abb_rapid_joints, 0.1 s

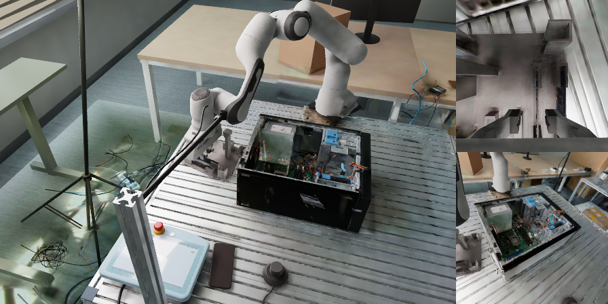R joints -19 54 19 -86 -21 134 -59, 700 -41 50, -2 1 -100, 93 37 -1, 31. Camera 1258 901 988, -44 -62 -65, -82 58 0
MoveAbsJ [-19.4,53.6,19.4,-85.6,-21.3,134.5,-58.8], vmax, fine, tool0;
g_MoveTo 31.0;

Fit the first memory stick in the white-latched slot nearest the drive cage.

MoveAbsJ [-18.7,55.9,18.7,-83.4,-21.9,135.6,-58.4], vmax, fine, tool0;
g_MoveTo 33.6;
